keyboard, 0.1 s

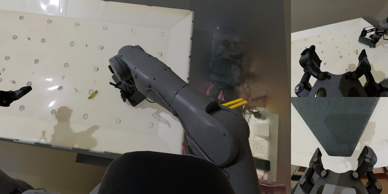R -37 756 234, 4 100 -6, 83 1 55, 119. L -403 545 223, 48 27 83, 87 -2 -50, 121. Camera 879, 0 96 27, 100 0 0

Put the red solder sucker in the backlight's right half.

R> r2
